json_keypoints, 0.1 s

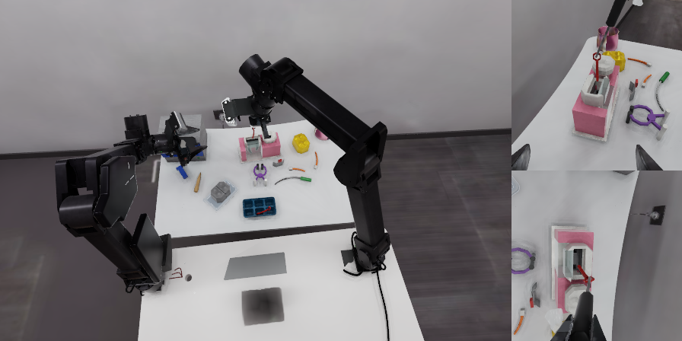R 407 -19 262, 29 25 -93, 94 14 33, 11. L 389 152 206, 31 -88 -35, -94 -33 0, 67. Camera -115 12 931, 46 -3 -89, -10 -100 -2
{"right": {"points": [372.4, -48.6, 372.8, 392.1, -21.2, 256.5, 421.4, -16.9, 266.8]}, "left": {"points": [351.9, 258.0, 248.1, 348.2, 137.7, 205.8, 430.0, 166.5, 205.8]}}

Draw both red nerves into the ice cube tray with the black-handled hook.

{"right": {"points": [372.0, -48.8, 373.3, 397.3, -20.6, 259.0, 416.0, -17.9, 265.6]}, "left": {"points": [351.8, 258.0, 248.0, 347.7, 137.6, 205.7, 430.3, 166.6, 205.5]}}
